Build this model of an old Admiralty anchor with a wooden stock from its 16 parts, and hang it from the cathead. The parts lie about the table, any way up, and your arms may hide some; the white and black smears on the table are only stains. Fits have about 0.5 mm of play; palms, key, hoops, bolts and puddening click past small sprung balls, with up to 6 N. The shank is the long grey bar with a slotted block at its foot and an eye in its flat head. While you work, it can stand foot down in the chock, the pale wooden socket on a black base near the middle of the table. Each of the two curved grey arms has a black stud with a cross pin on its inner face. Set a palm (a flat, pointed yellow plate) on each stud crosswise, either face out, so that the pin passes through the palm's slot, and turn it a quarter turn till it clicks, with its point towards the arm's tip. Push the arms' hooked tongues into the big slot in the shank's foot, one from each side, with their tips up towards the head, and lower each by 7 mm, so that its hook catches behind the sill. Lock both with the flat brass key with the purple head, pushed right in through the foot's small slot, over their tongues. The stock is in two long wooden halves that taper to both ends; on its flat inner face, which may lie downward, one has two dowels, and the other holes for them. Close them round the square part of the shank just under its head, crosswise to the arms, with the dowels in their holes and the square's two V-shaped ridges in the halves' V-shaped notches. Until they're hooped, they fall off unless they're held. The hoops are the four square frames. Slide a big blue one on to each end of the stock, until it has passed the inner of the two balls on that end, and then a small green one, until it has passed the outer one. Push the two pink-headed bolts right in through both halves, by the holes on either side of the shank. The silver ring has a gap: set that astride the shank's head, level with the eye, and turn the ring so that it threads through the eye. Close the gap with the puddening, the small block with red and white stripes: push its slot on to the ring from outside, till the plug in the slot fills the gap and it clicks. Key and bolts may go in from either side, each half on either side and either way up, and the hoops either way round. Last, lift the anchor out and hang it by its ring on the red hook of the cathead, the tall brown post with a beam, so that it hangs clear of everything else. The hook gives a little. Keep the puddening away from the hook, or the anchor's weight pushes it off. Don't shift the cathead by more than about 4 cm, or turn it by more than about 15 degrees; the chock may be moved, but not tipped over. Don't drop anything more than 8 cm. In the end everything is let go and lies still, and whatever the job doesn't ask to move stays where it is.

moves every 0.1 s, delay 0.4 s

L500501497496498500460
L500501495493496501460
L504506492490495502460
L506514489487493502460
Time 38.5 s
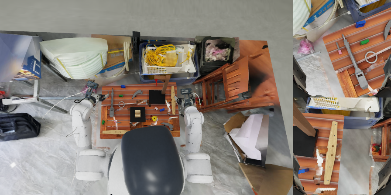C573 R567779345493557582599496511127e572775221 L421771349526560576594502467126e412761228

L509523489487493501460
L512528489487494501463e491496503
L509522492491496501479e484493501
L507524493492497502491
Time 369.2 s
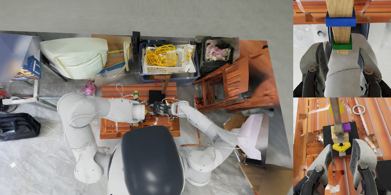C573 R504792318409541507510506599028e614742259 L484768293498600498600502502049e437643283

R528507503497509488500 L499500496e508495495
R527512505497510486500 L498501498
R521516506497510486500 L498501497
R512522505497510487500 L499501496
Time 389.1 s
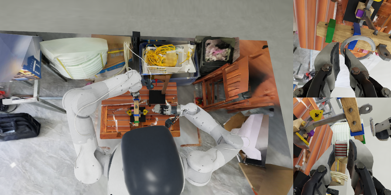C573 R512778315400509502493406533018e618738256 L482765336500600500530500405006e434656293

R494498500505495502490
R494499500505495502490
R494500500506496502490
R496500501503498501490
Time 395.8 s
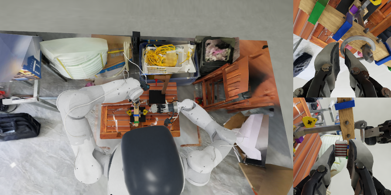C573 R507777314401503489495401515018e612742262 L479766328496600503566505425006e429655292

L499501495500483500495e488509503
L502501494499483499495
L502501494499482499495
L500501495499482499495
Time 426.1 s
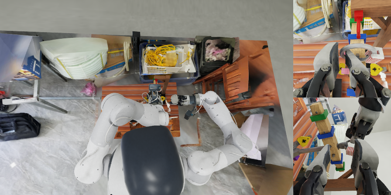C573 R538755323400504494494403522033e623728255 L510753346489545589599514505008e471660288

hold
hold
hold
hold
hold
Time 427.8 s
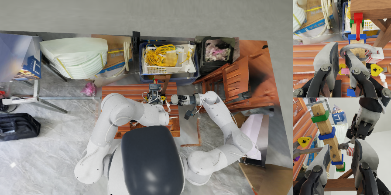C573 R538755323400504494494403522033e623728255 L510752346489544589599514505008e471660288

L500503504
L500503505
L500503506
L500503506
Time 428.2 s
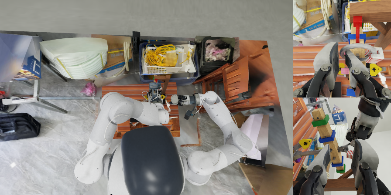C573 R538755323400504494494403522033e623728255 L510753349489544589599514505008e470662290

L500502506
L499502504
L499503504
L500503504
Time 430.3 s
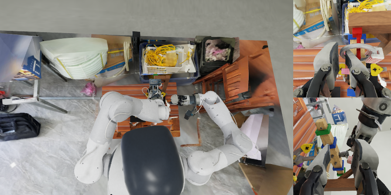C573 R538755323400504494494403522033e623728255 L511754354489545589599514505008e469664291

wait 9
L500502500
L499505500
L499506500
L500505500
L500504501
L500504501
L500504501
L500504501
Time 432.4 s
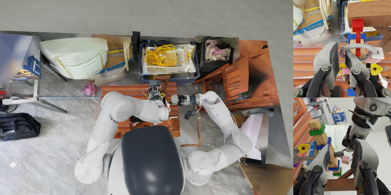C573 R538755323400504494494403522033e623728255 L511758354489545589599514505008e470667292

L499505497
L498505497
L498505497
L498505497
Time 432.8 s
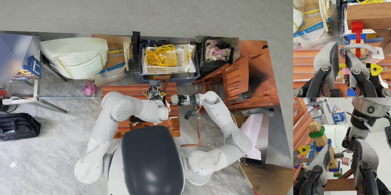C573 R538755323400504494494403522033e623728255 L511758355490543590599513505008e469668293

L498505497
L498505497
L498505497
L498505497498500501514
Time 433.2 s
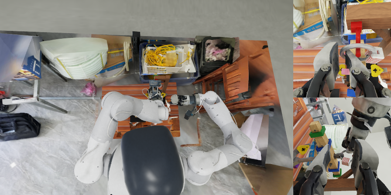C573 R538755323400504494494403522033e623728255 L511758355490543590599513505008e469669293

L498504497498500501510
L498504497499500500507
L499503498
L499503498
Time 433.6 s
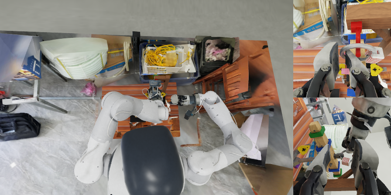C573 R538755323400504494494403522033e623728255 L511758355490543589599513505009e469669293

L499503498
L499502498
L499502498
L499500496
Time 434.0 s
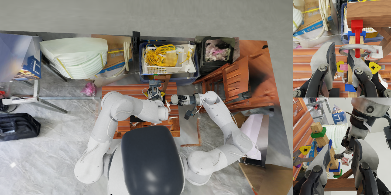C573 R538755323400504494494403522033e623728255 L511759355490544589599513505017e469669293

L500499493
L501497490
L502495489
L503494486
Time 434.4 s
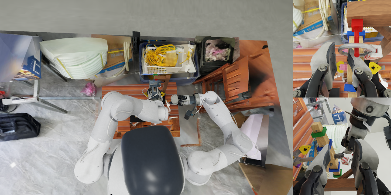C573 R538755323400504494494403522033e623728255 L511759354490544589599514505017e469669293

L503493486
L503495487
L502496490
L502497491
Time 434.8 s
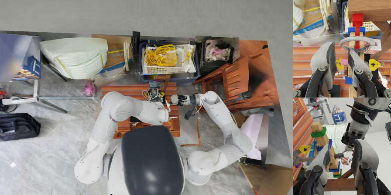C573 R538755323400504494494403522033e623728255 L511757351489544589599514505017e469667293

L501496492
L501497492
L501497492
L502497492
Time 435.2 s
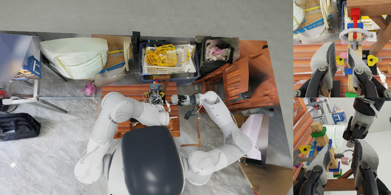C573 R538755323400504494494403522033e623728255 L511755347490544589599514505017e470665291

L501498495
L501499498
L500500499e504496496
Le504496496
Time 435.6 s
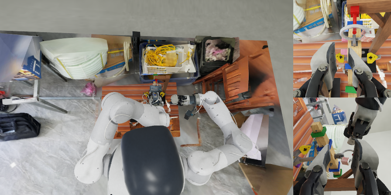C573 R538755323400504494494403522033e623728255 L512754344490544589599514505017e470664290

hold
hold
L499501499
hold
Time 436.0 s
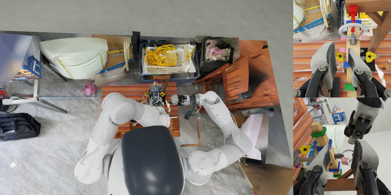C573 R538755323400504494494403522033e623728255 L512754343490544589599513504017e471663289

hold
hold
hold
hold
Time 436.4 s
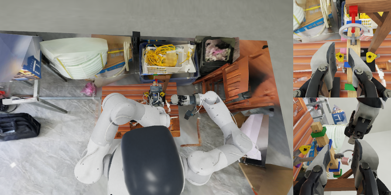C573 R538755323400504494494403522033e623728255 L512754343490544589599513505017e472662289

hold
hold
hold
hold
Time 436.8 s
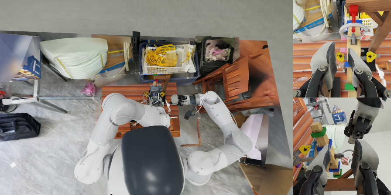C573 R538755323400504494494403522033e623728255 L512754343490544589599514505017e472662289

hold
hold
hold
hold
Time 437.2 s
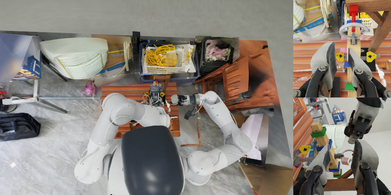C573 R538755323400504494494403522033e623728255 L512754343490544589599514505017e472662289

done
